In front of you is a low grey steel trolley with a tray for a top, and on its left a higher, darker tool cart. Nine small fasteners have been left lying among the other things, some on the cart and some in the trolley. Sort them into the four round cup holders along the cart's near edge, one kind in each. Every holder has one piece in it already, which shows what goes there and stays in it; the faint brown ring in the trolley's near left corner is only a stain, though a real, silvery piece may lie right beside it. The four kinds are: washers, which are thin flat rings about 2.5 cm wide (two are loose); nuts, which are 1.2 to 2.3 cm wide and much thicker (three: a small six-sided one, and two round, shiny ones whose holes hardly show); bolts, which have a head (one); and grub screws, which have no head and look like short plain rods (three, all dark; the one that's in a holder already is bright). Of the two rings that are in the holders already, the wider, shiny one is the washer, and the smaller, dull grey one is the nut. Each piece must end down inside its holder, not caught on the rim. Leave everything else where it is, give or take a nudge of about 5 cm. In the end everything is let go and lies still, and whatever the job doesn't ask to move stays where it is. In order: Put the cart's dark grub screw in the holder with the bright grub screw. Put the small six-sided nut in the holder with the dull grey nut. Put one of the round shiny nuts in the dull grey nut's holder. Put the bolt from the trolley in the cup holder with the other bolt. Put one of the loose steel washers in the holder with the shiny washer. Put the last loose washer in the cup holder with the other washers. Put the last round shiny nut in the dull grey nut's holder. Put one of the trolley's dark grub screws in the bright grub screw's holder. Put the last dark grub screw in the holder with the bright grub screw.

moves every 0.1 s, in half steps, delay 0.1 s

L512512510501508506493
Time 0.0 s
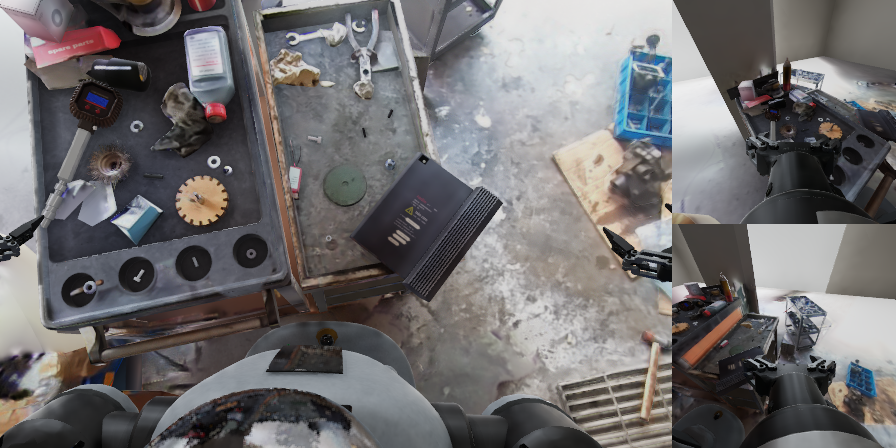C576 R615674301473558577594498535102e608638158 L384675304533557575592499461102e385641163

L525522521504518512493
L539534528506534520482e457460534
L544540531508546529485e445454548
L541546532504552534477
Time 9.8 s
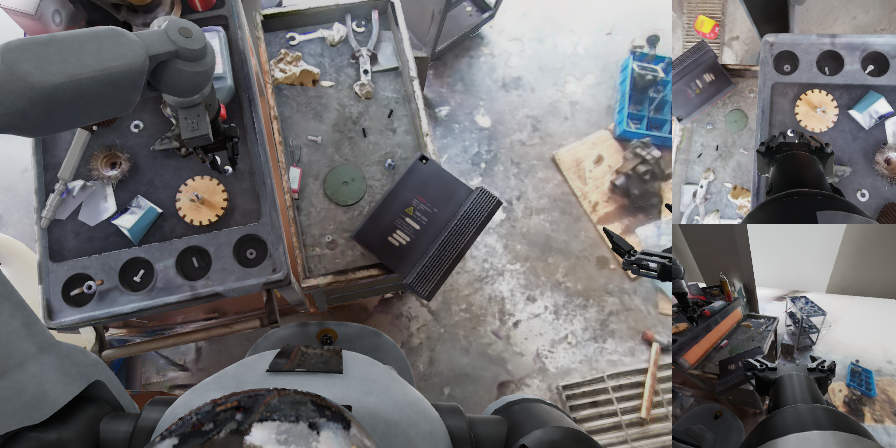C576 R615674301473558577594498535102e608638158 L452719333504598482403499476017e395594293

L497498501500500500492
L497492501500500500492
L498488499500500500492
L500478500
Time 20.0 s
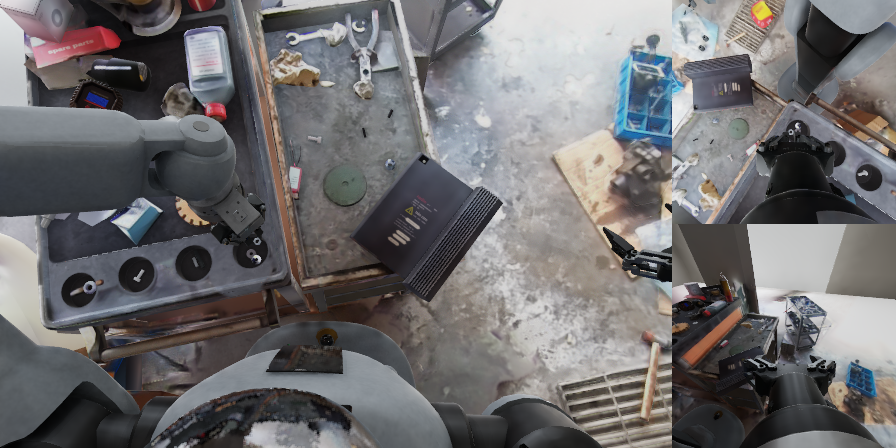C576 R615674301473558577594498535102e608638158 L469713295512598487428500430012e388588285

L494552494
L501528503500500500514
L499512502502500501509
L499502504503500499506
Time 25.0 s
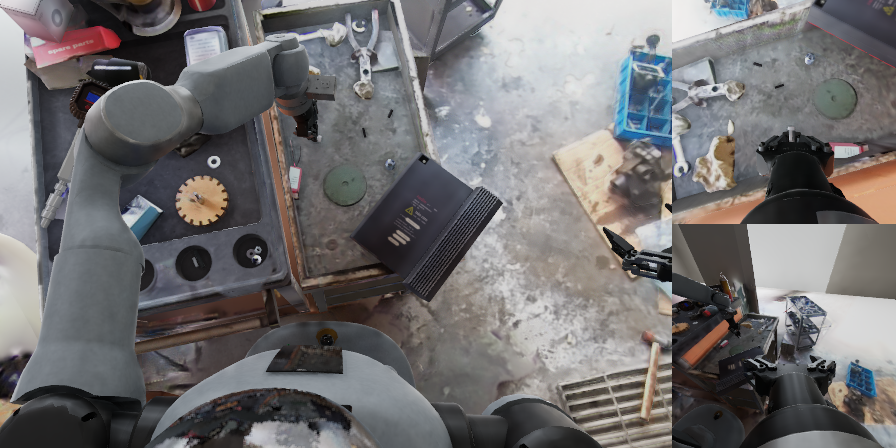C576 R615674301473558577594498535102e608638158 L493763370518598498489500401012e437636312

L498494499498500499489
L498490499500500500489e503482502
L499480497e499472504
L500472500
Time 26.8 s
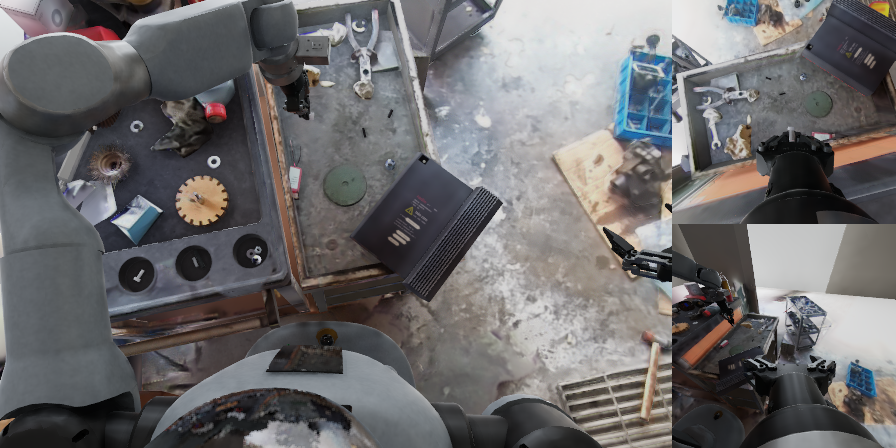C576 R615674301473558577594498535102e608638158 L489730368518598499495500400012e425610310

L461388439498494499490
L446404422500492500490
L439418410500494500490e423406431
L431440398498494499490e426414423
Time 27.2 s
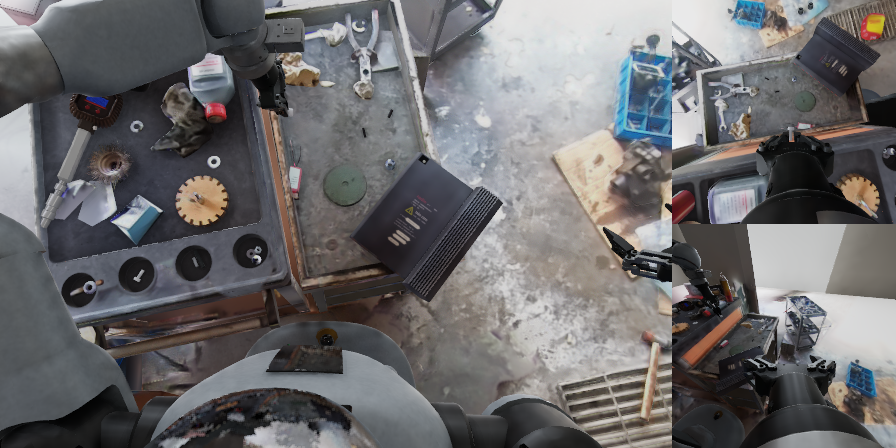C576 R615674301473558577594498535102e608638158 L480708356518598500502500400012e409593300

L421454398499494502490
L414474389497492501490
L418482387500492500490
L417494386500492500490e422472399
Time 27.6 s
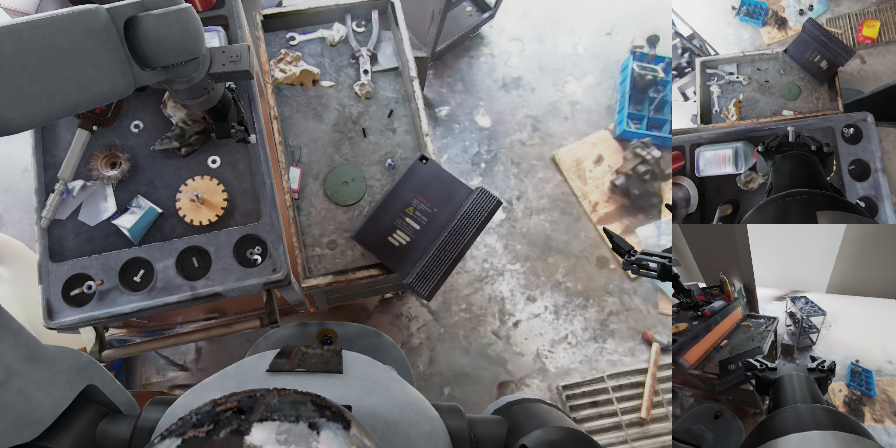C576 R615674301473558577594498535102e608638158 L461698335518598502509500400012e389582281

L420500384497492501490e433472394
L417504386497492501490
L416506388498492499490
L418508387498492499490e431518364
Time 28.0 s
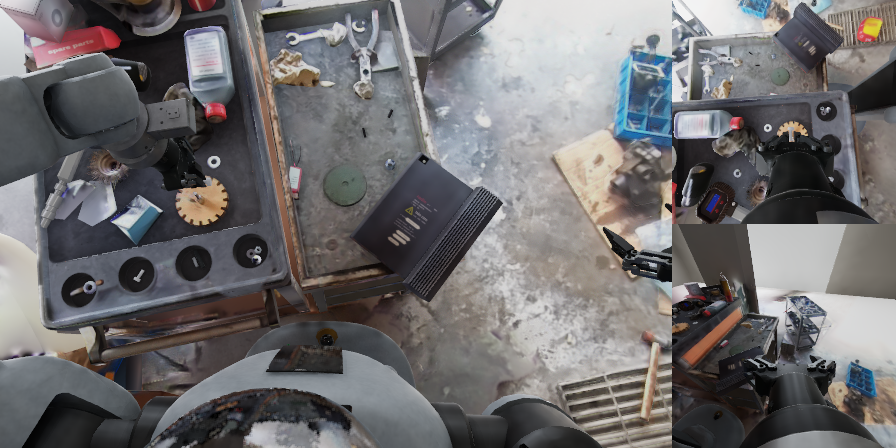C576 R615674301473558577594498535102e608638158 L445698316518598503515500401012e375580261

L422508389498492499490e448516356
L422514389498494499490
L424520389498494499490
L427536395498494499490e535430394
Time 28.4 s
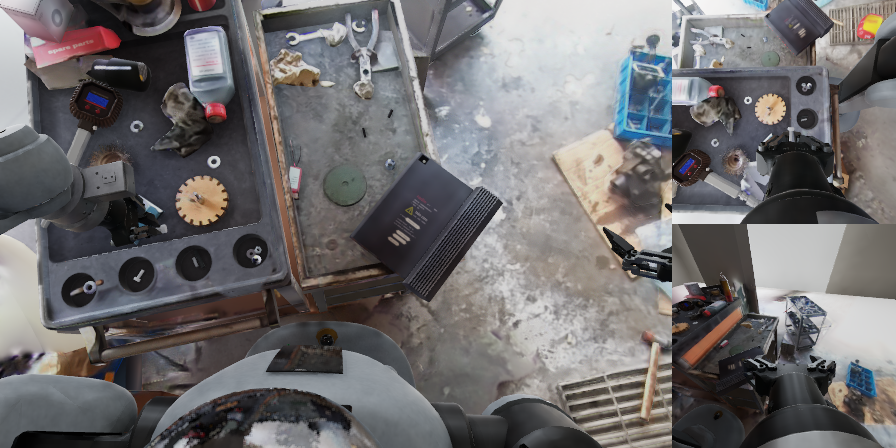C576 R615674301473558577594498535102e608638158 L426701292518598504521500402013e366581231

L426548404500492500490e556410429
L448566430497494501490
L475578458
L493568481
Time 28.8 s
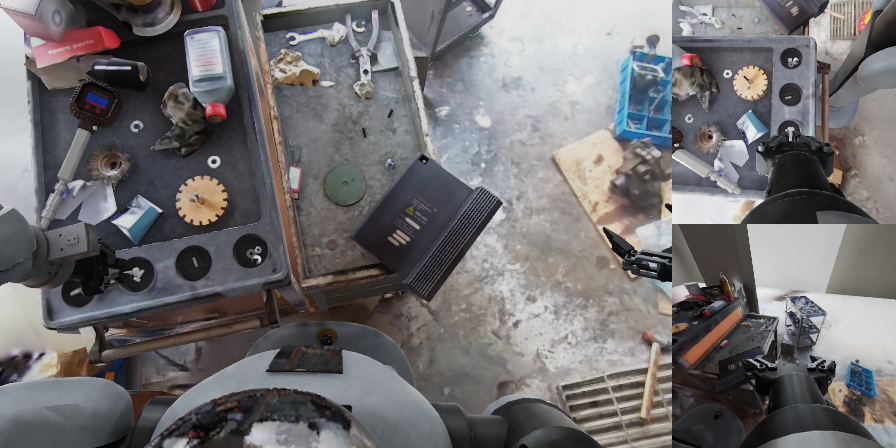C576 R615674301473558577594498535102e608638158 L415713279517598504523500403013e370574222

L495550492
L497526501500498500514e495508526
L498510499500498500505e504494519
hold
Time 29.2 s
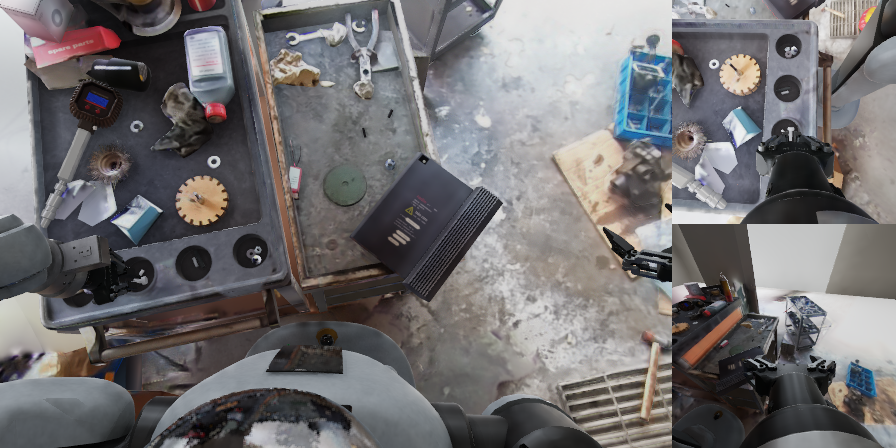C576 R615674301473558577594498535102e608638158 L415720278518598504524500403019e368578226

hold
hold
hold
L499474502
L499448502
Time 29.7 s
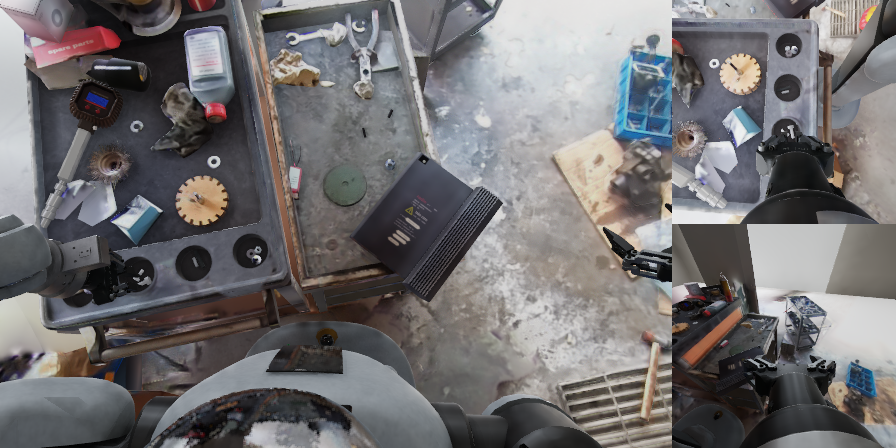C576 R615674301473558577594498535102e608638158 L415719278518598504525499403017e369576226

L509416520499494502500
L519398534498488503500
L536418576500482507508e518476531
L551450605499478509508e499502593
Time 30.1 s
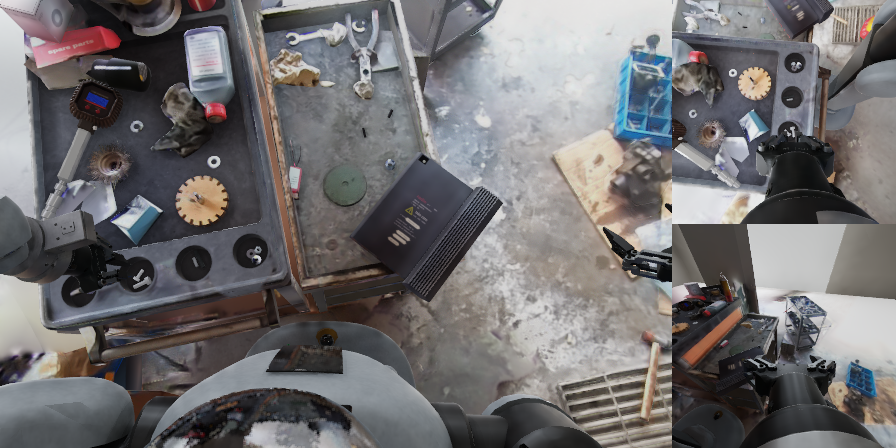C576 R615674301473558577594498535102e608638158 L419701285515599503534498406019e375568227

L556480620496476509511
L559492629497472508507
L558500631498472511509e621436669
L554500633497472512507e645442654
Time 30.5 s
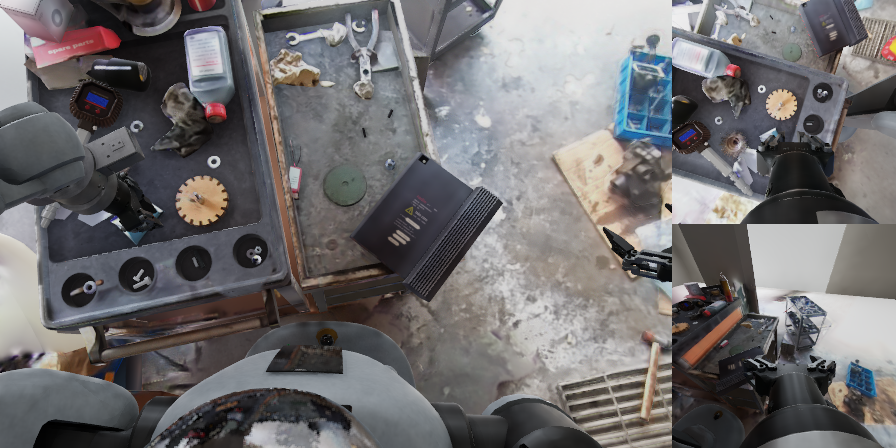C576 R615674301473558577594498535102e608638158 L430698306510599502550497414029e382565249

L554508633498474511508
L553514635498474511505
L542540604497480508500e625512605
L529562583500486507500e601530590
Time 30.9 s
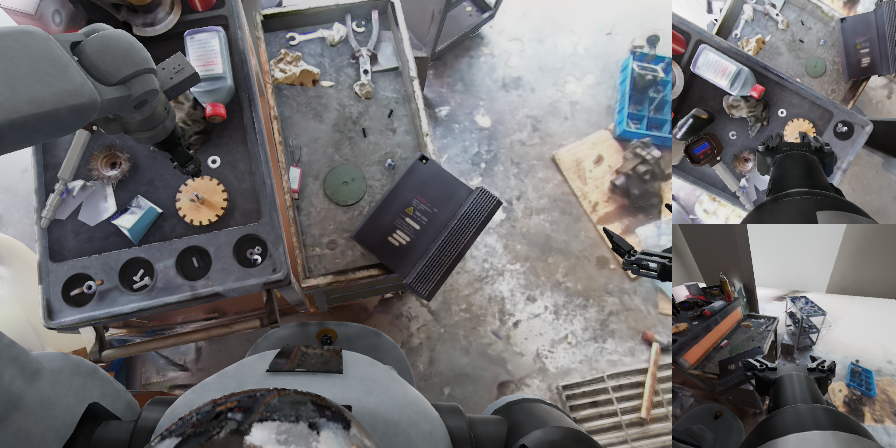C576 R615674301473558577594498535102e608638158 L444702332503600500567498425037e410560278

L507564540499490504500
L500550519
L497524505e528506516
L497508501e527496506
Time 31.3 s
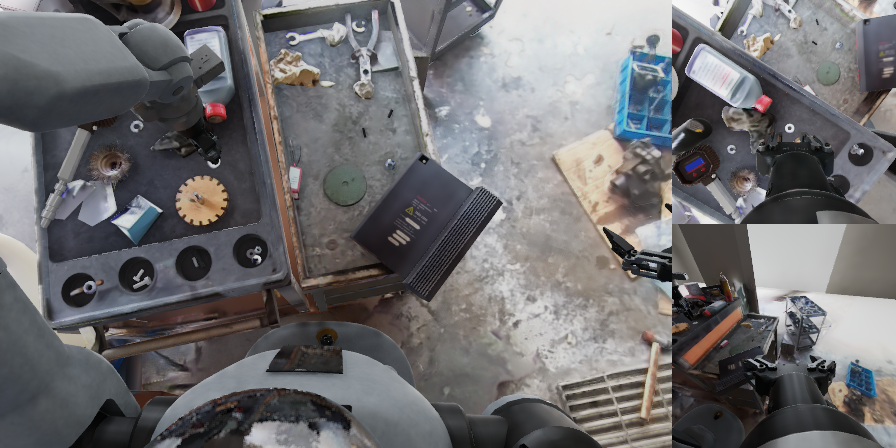C576 R615674301473558577594498535102e608638158 L446713337501600500570499428038e420565288

L495498504
L496498502
hold
hold
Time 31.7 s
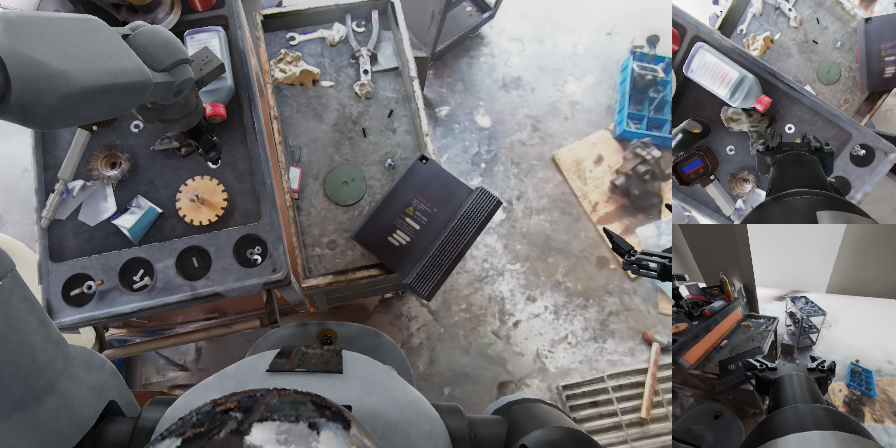C576 R615674301473558577594498535102e608638158 L445712337501600500570499428038e423565289

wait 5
L500512500
L499524502
L499524502e527506513
L499522502e532504514
L497522501
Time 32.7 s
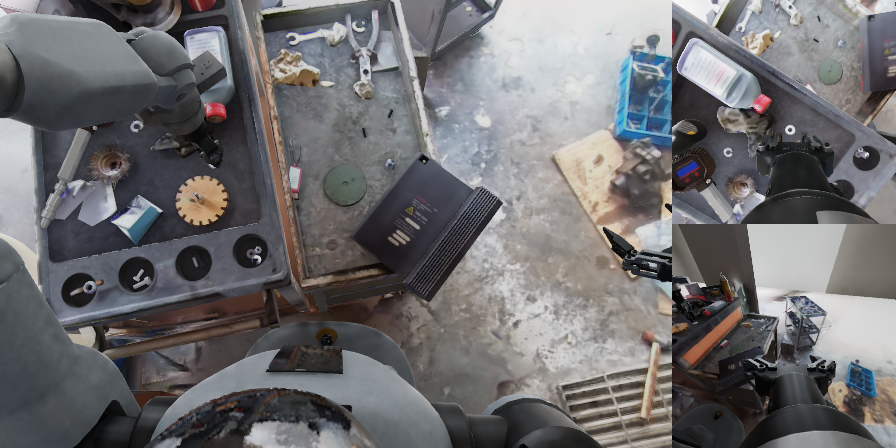C576 R615674301473558577594498535102e608638158 L445716338501600500570499428038e425566291

L497518498
L500510500
L501506503
L499508502
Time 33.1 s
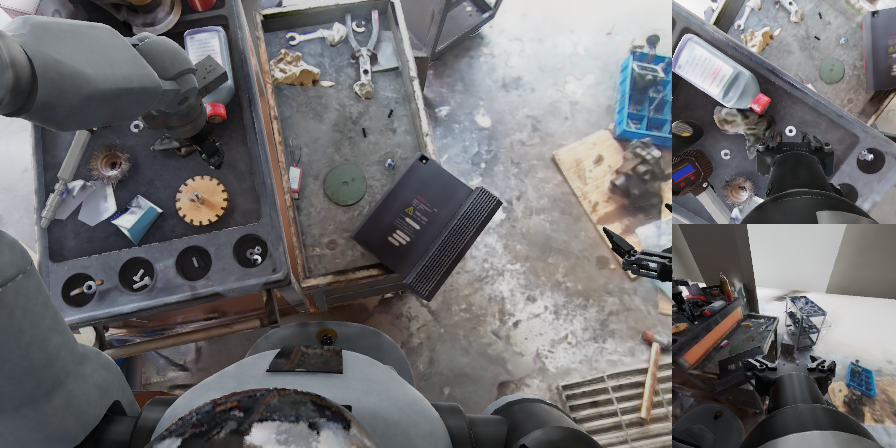C576 R615674301473558577594498535102e608638158 L445719337501600500570499428038e427567292

L499510502
L499508502500500500491e511502505
L500506500500500500491e512500503
L501506498500500500479
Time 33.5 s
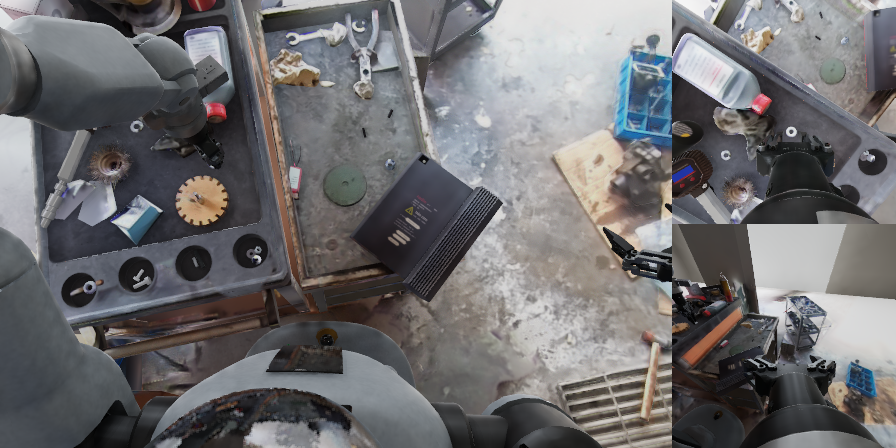C576 R615674301473558577594498535102e608638158 L445719338501600500570500428033e428567293

L503506495500500500484
L502506494498500499488
L502504494498500499490
L502500494498500499490
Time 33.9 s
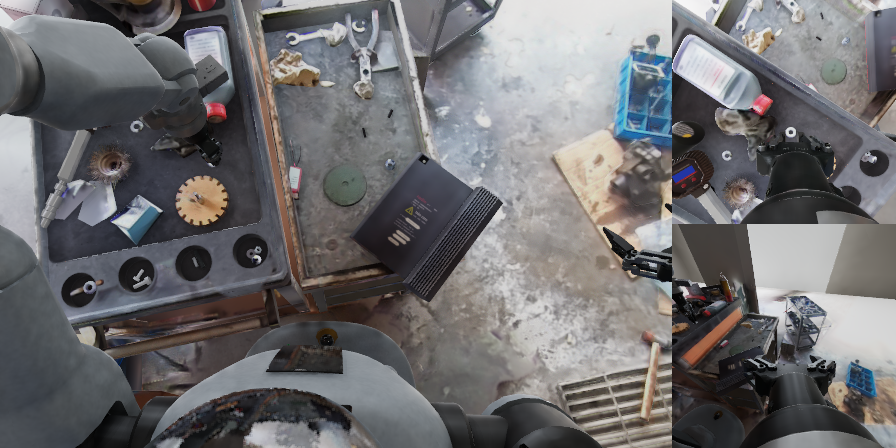C576 R615674301473558577594498535102e608638158 L445719338501600501570500428025e428567292

L502496494500500500490
L502488494
L501482498
L499476502
L500472500
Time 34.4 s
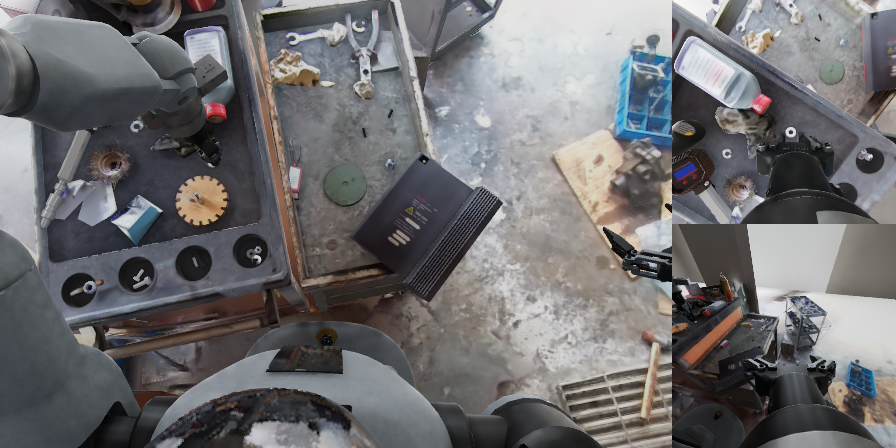C576 R615674301473558577594498535102e608638158 L445717338501600501570500428025e428565291

L499468502
L497470501
L497482501
L498494499
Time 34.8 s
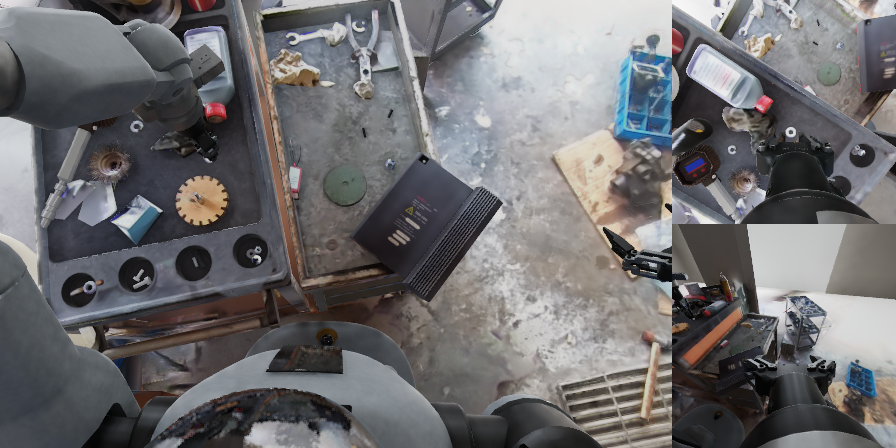C576 R615674301473558577594498535102e608638158 L445711338501600501570500428025e428562288

hold
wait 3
L487484487
L474470474
L449470443
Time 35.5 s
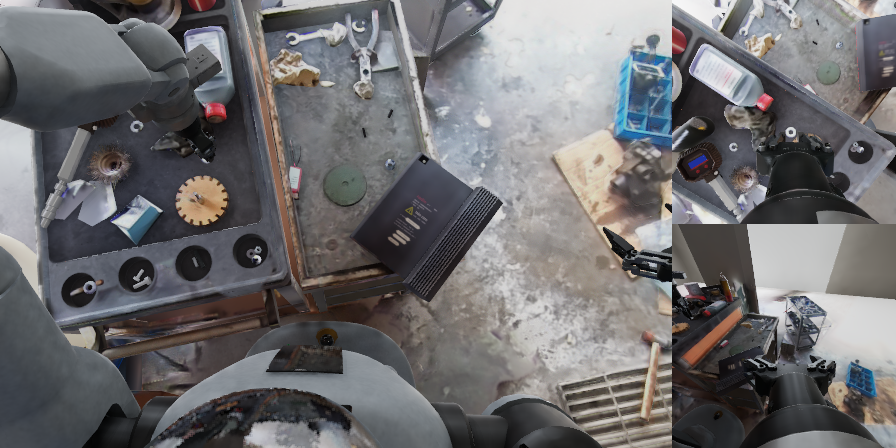C576 R615674301473558577594498535102e608638158 L442708335501600501570500428025e426559284

L430478414
L417488393e460460433
L418494392e465464432
L414498389
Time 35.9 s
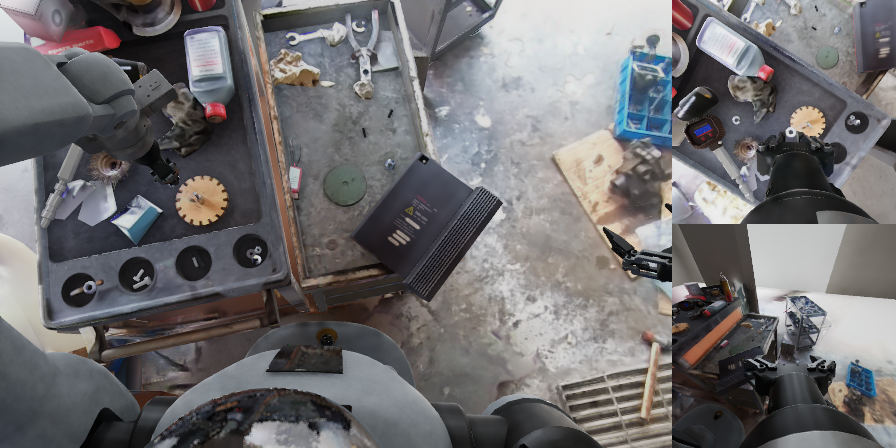C576 R615674301473558577594498535102e608638158 L429705321501600502569501428025e418552273

L416500391
L418502392
L419504393
L419508393
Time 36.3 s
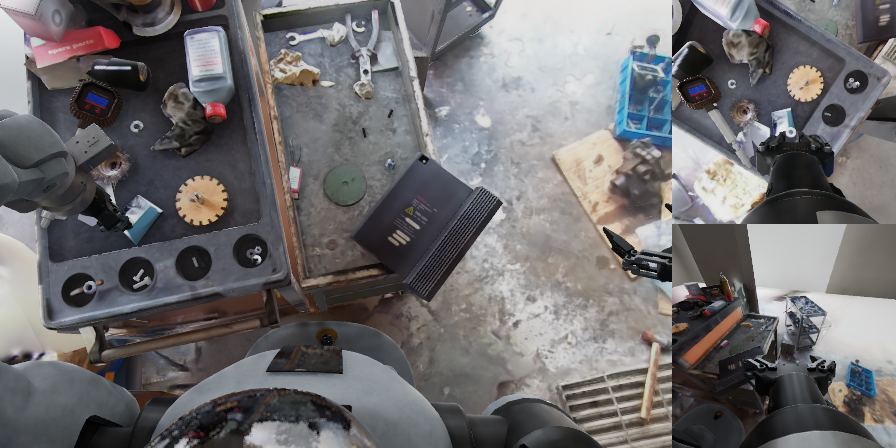C576 R615674301473558577594498535102e608638158 L408705297500600501569501428025e409548258

L418512394
L424524400
L430532409e455514466
L455550440e444530495
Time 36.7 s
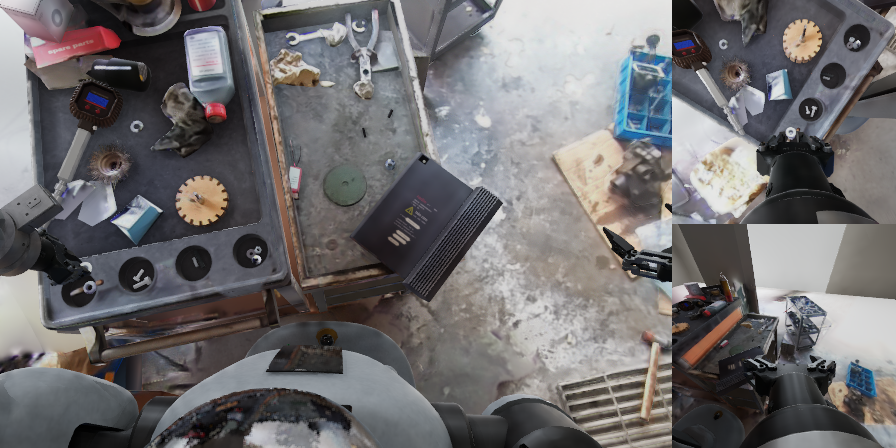C576 R615674301473558577594498535102e608638158 L394708280501600501569500428025e403548250

L476562470
L492558487
L495546497
L498526503500500500514
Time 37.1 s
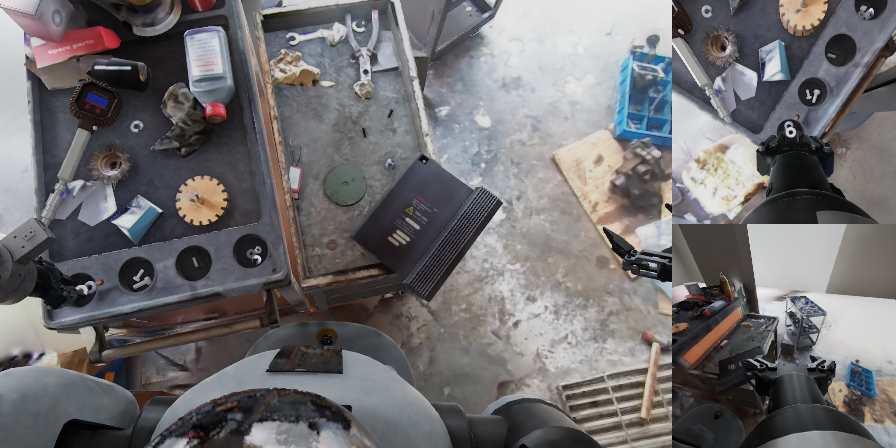C576 R615674301473558577594498535102e608638158 L389719273501600500570500429025e393554251

L498510503500500500511
L497500505500502500508
hold
hold
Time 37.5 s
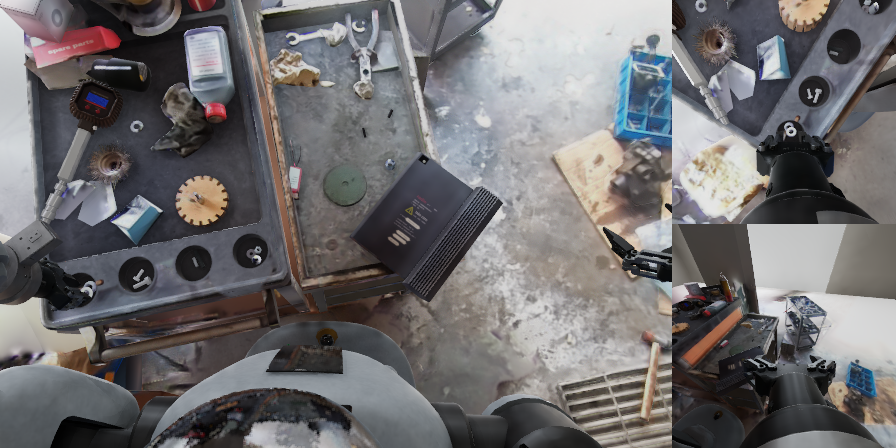C576 R615674301473558577594498535102e608638158 L389721274501600500570499428034e391556253

hold
hold
L499476502
L499452502
L504438527500508500500
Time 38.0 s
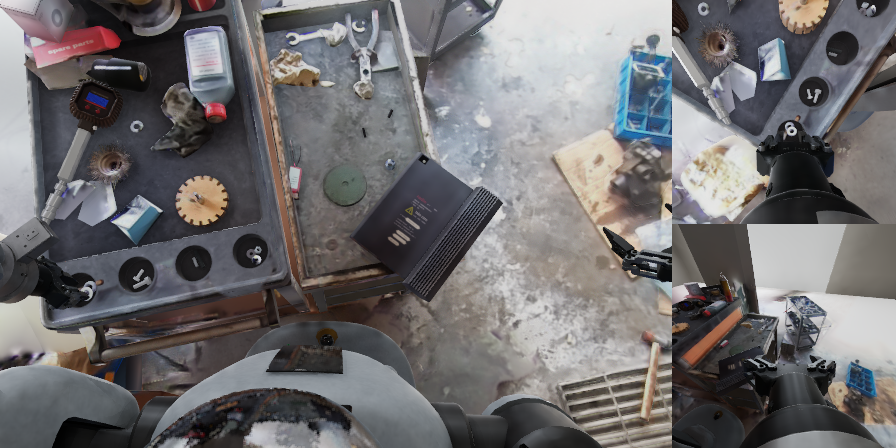C576 R615674301473558577594498535102e608638158 L389718274501600500569499428034e394554252

L512436551500516500500
L514450595502530501500
L517464621502538501500
L518478633502546501500
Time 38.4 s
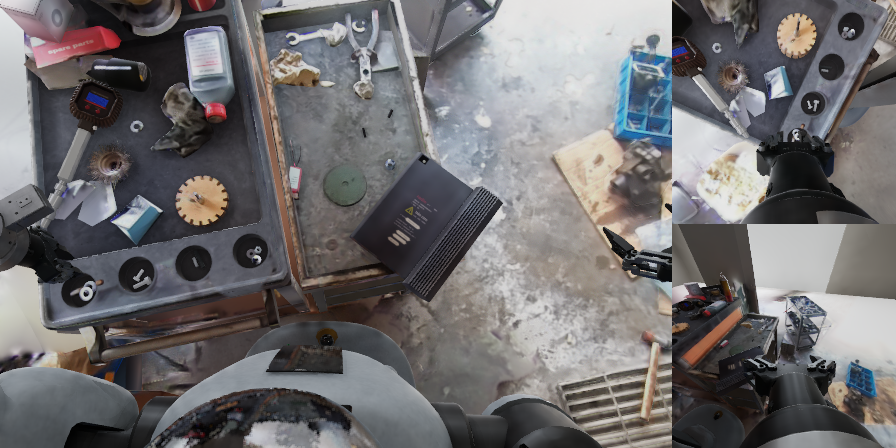C576 R615674301473558577594498535102e608638158 L392707286502600499557498418034e401549251

L519486636503550502500e494526553
L520492637502552501500e490534560
L522496638502552501500
L519498639502552501500
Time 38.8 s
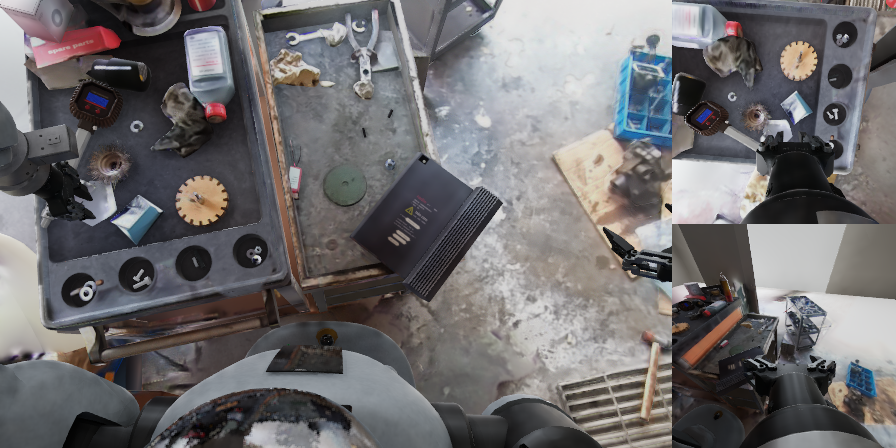C576 R615674301473558577594498535102e608638158 L397705316501600499519498402034e402555265

L520500637502552501500
L518504638503548499500e504554572
L519506639503544499500e502562570
L516514622503532499500
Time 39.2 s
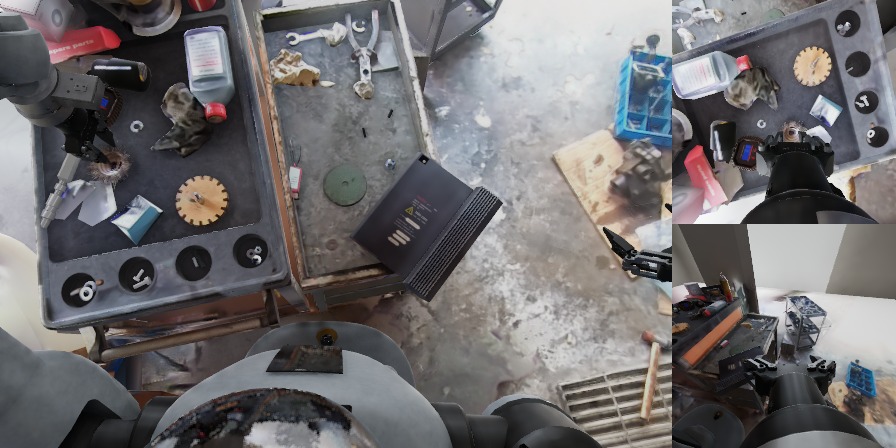C576 R615674301473558577594498535102e608638158 L402706338501600498487498401034e405563278

L515520610503524502500
L505528565502512501500
L501530534
L497518512
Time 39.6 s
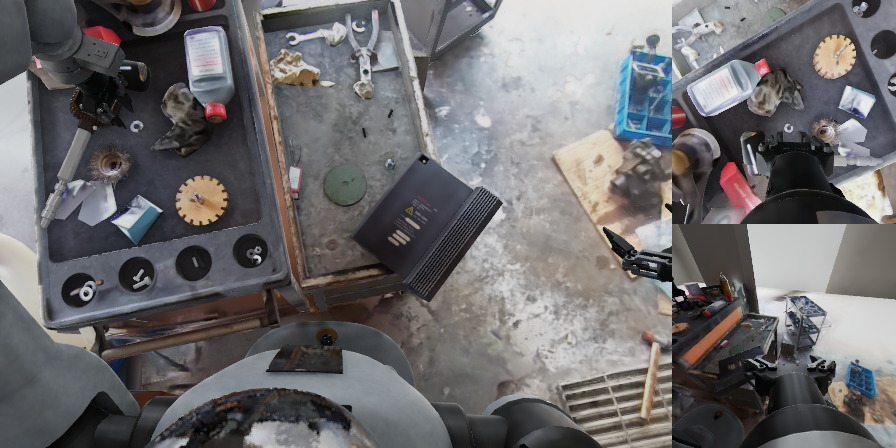C576 R615674301473558577594498535102e608638158 L404711355501600499473499404034e408573289

L499506504
hold
hold
hold
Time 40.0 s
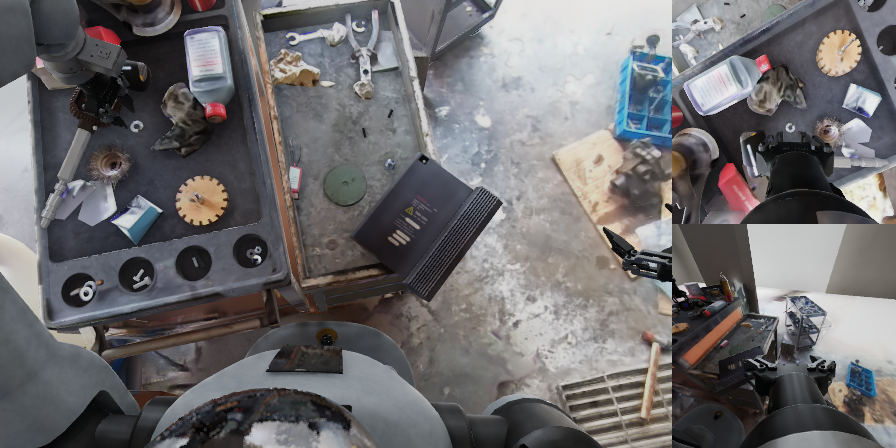C576 R615674301473558577594498535102e608638158 L404712356501600499473499404034e408575291

L502510501
L504522501
L504522498
L501520498
L502520501
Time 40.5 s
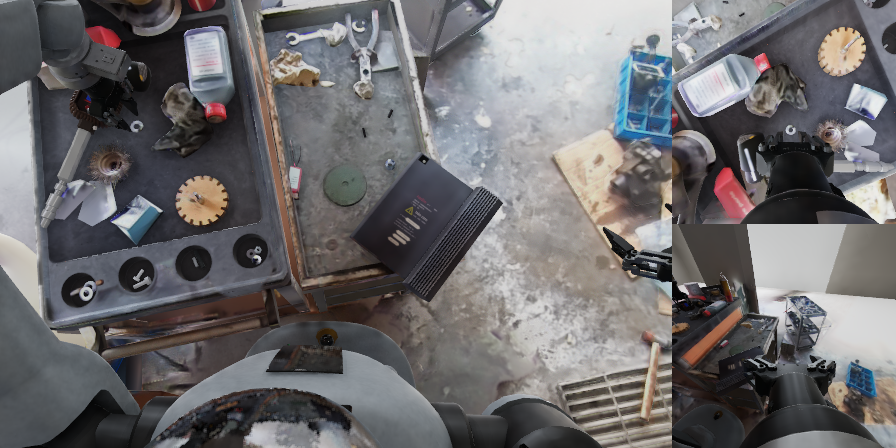C576 R615674301473558577594498535102e608638158 L405716356501600499473499404034e408576292

L500516500
L499508502
L499506502
L497508501
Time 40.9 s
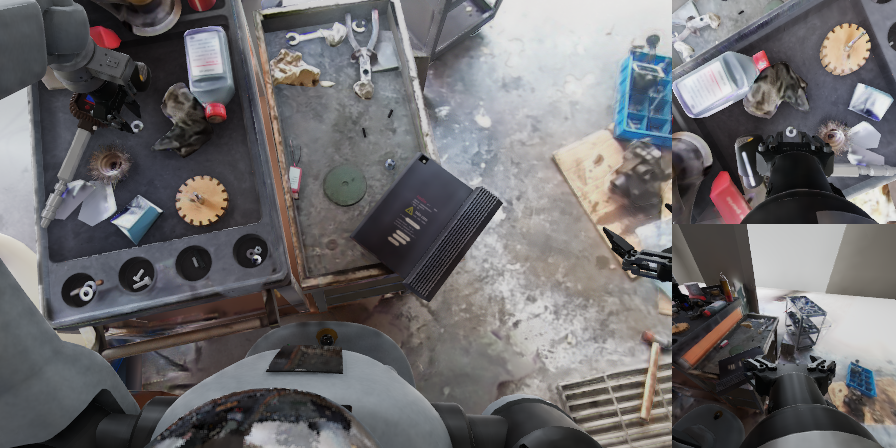C576 R615674301473558577594498535102e608638158 L405718356501600499473500404034e408578293

L498508499
L500506500499502502494
L500506500499500502494
L499504497500500500482
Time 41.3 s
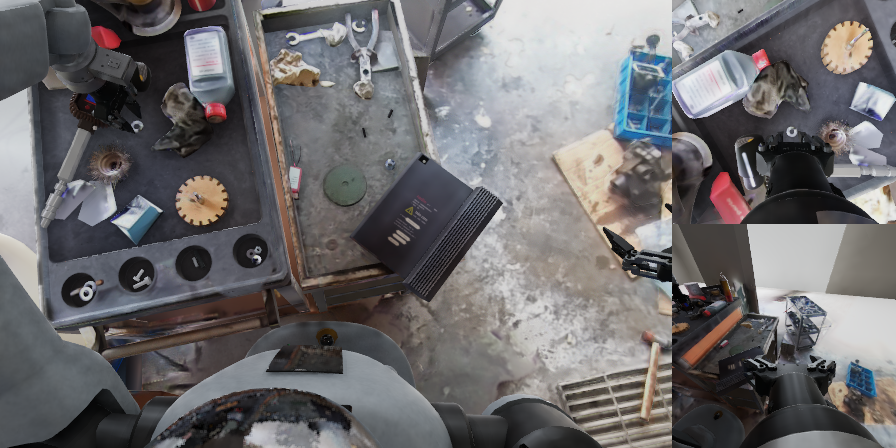C576 R615674301473558577594498535102e608638158 L405719357501600499473500404031e408578293

L499504494500500500485
L497504493499500502489
L499504494499500502490
L499500494498500499490
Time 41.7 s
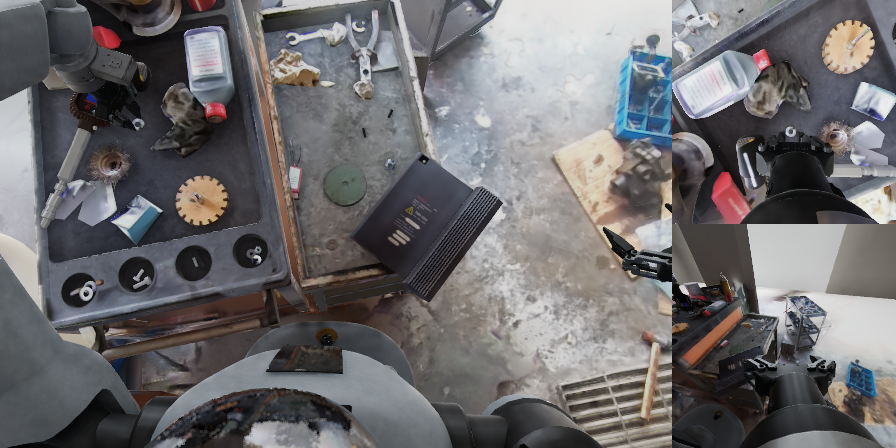C576 R615674301473558577594498535102e608638158 L405719357500600500473500404025e408578293

L499494494498500499490
L498488496
L498480499
L499472504
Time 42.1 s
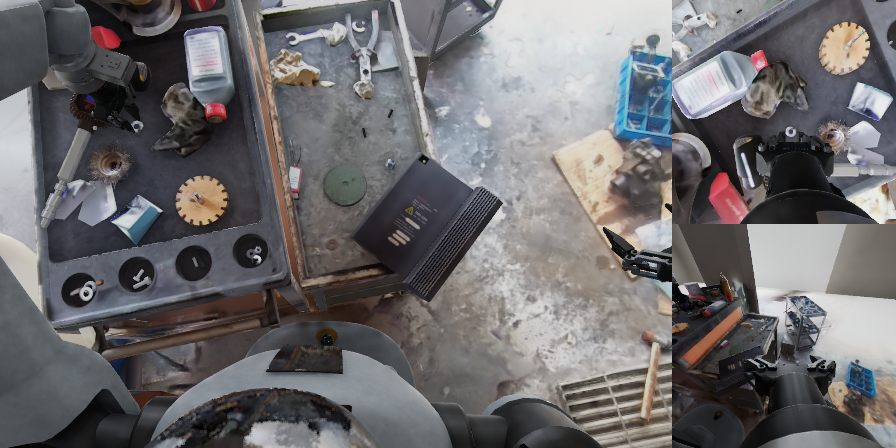C576 R615674301473558577594498535102e608638158 L405718356501600498473499404025e408578293

L501468503
L501466503
L501466503
L499480504e489492488
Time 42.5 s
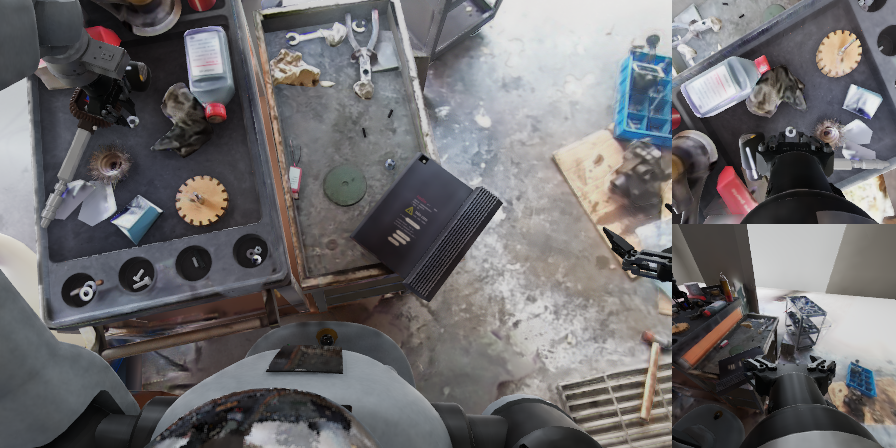C576 R615674301473558577594498535102e608638158 L405713356501600499473499404025e408575291

L499490504e490498493
L502496504
L502496504
L501496506
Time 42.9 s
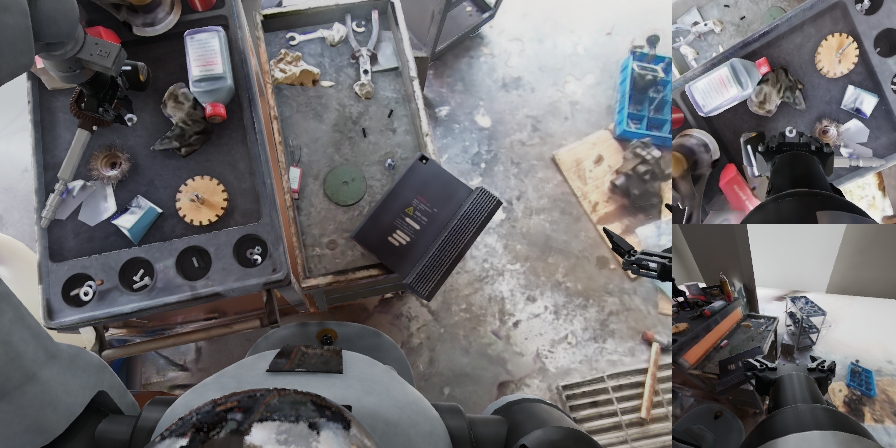C576 R615674301473558577594498535102e608638158 L405711356501600499473499404025e407574290

L501496506
L499496504
L501496503
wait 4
L496486483
L492472464
L485474421
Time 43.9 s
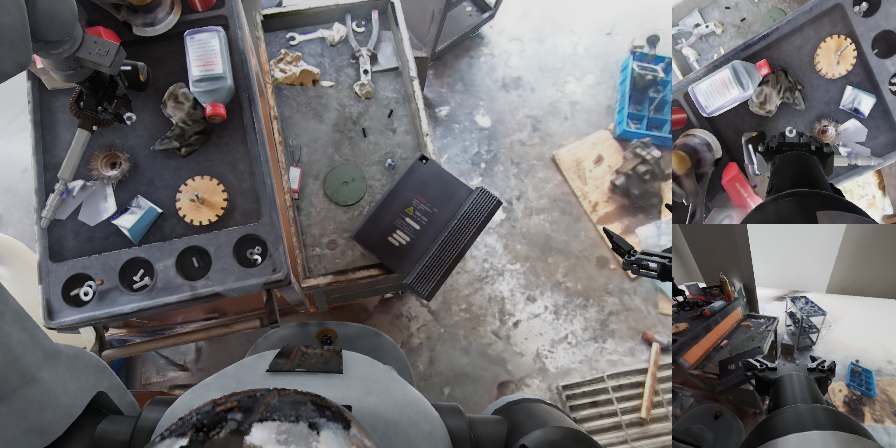C576 R615674301473558577594498535102e608638158 L404707354501600500472500404025e405570285

L480484387
L480494363
L481498357e438466400
L482502355e436474394
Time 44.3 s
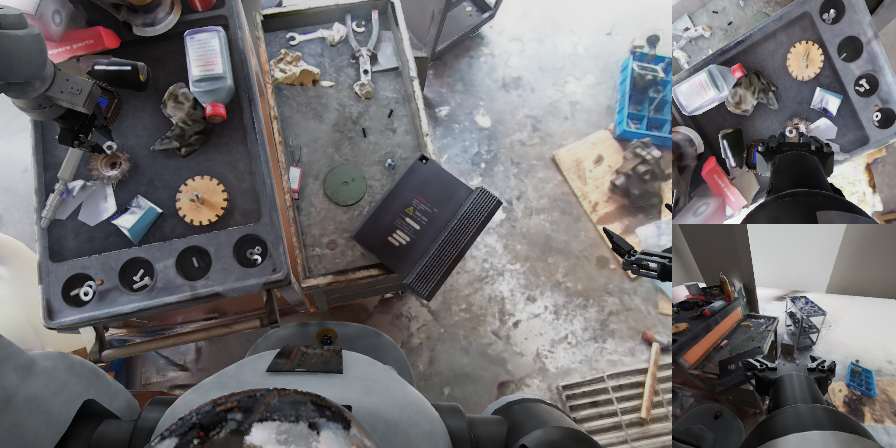C576 R615674301473558577594498535102e608638158 L398704331499600500472500404025e398561270

L488504356
L487506358
L483508358
L483514358e478484402
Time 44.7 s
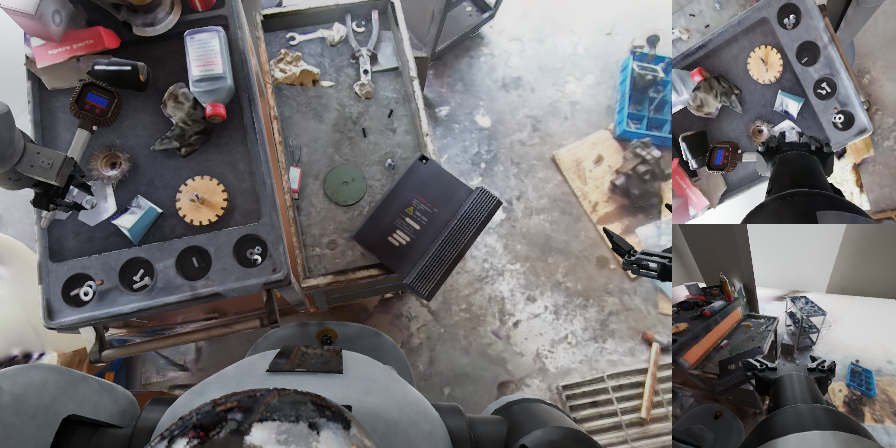C576 R615674301473558577594498535102e608638158 L393704305500600500472500404025e391556250

L486516360e486486405
L490526369
L490534379
L497552417
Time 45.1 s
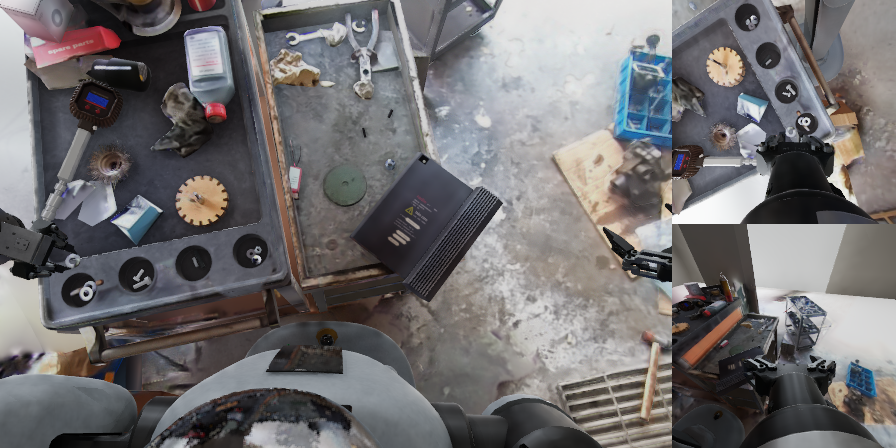C576 R615674301473558577594498535102e608638158 L388709280500600500472500404025e388555237

L503564452
L504560479
L505548489
L501526498500500500514
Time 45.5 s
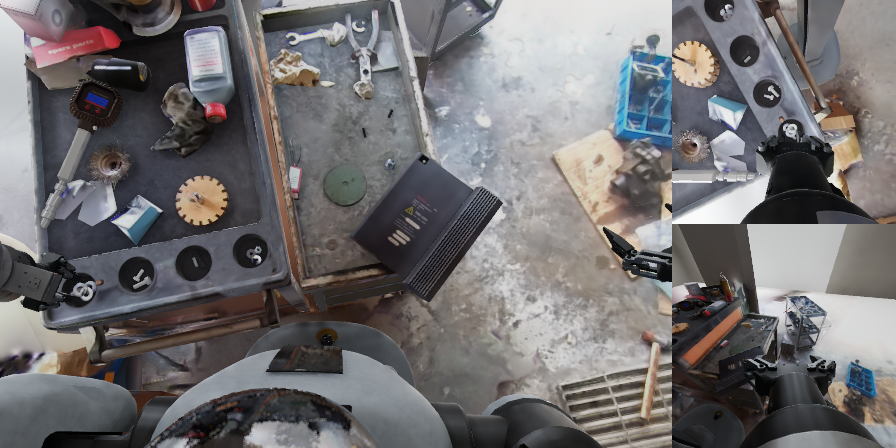C576 R615674301473558577594498535102e608638158 L389719274501600499473499404025e383559238

L500510500500500500511
L500502500500500500508
hold
hold
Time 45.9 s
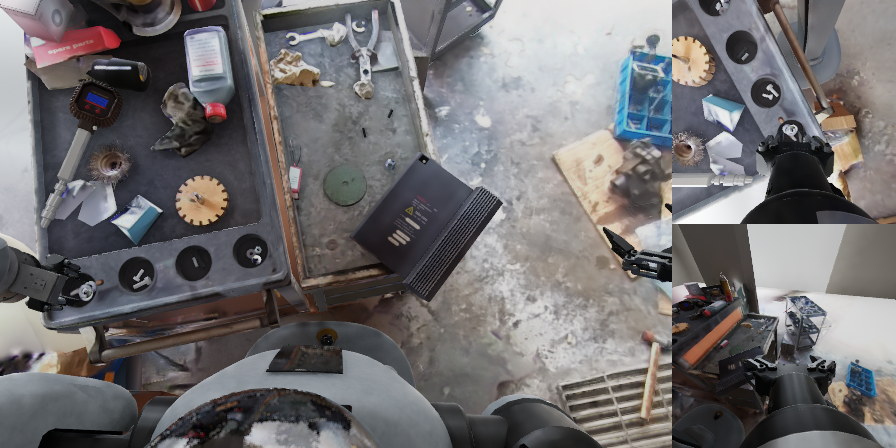C576 R615674301473558577594498535102e609638158 L388721274500600499473499404034e382560240

hold
R480508513 L502476501
R461516527500496500500 L502448501
R421526549501488498490e540474531 L497408512502500501523
R401532564499486497490e558464547 L497384519500500500523
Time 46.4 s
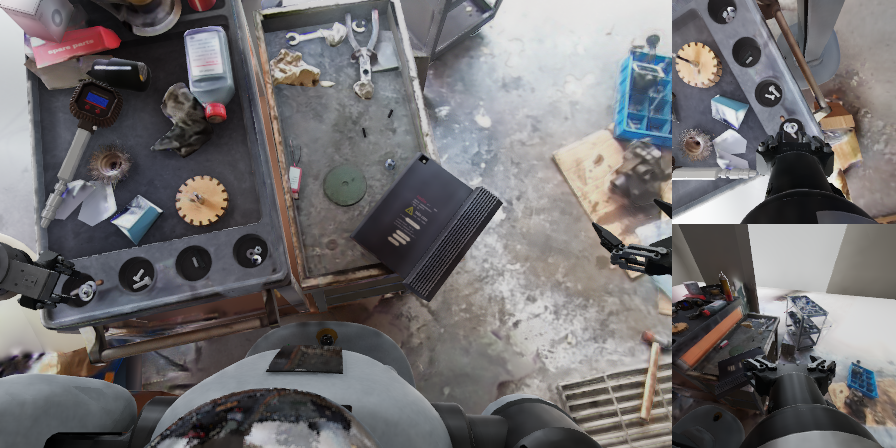C576 R611676305473558577593497536101e611638161 L389713275501600499473499404037e387556236

R381544566495480497484 L489382536502500501530
R380544567494478494489 L486394548502500501518
R380542570494476491485 L485422541502500501511
R380540570492474490490e584458638 L487446535
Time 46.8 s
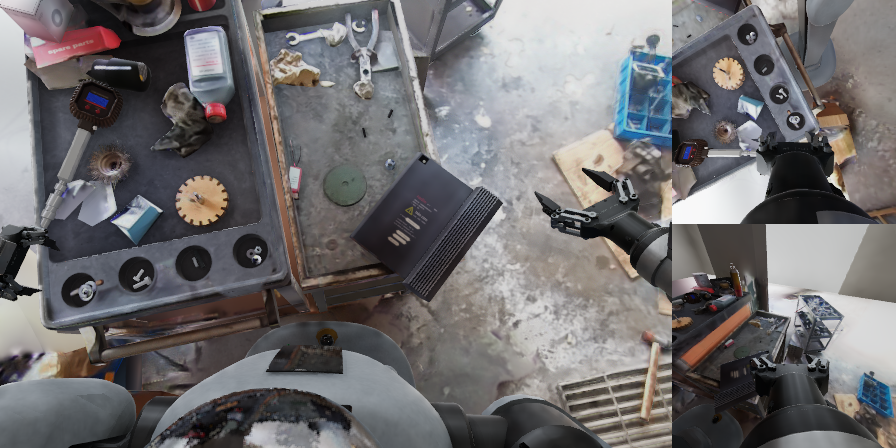C576 R591684319467561572589494546084e624633176 L388692281501600498473499404068e400545226

R383542570489474488486e580450664 L495474516
R384546568485474486490 L497490508
R389546568483474482486
R392546571480472480490
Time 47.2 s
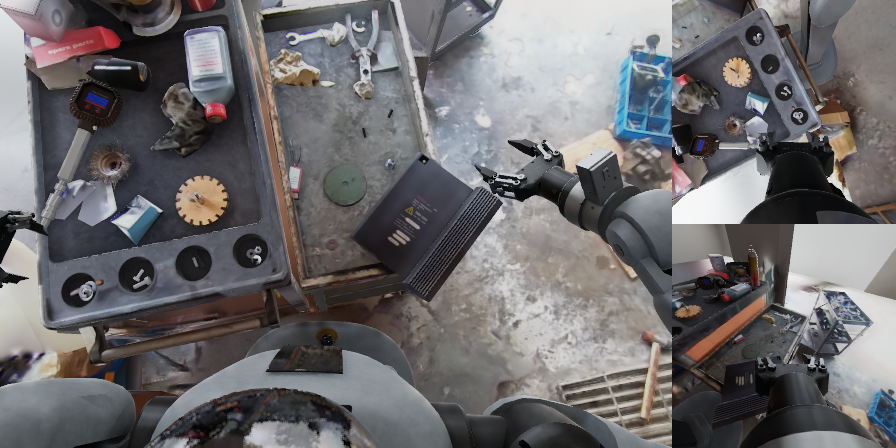C576 R565693334461571558577491563067e638624214 L386687284501600499473499404070e402544225

R397554571479474477486
R404564571479476474490
R414588559474476474486
R429600554474476471490
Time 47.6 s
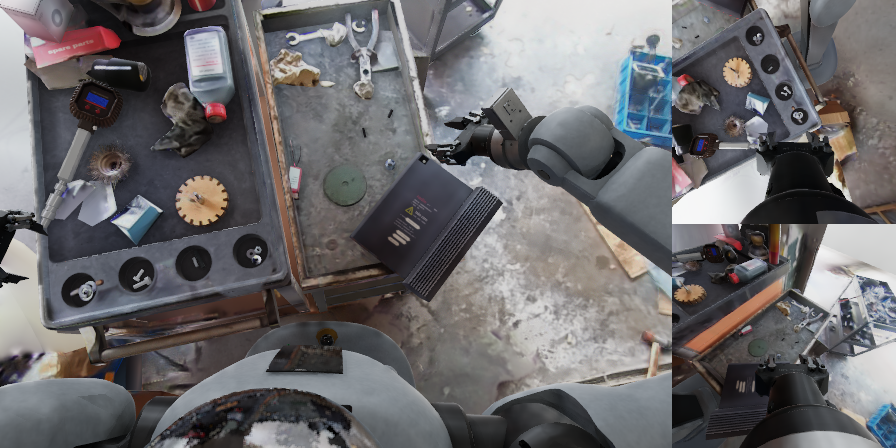C576 R547704345464584541565491576053e635616252 L386687284501600499473499404070e402544225

R453614543473480468487
R467624536475482469491
R486634522475484469494
R497640512475484469500e365514612
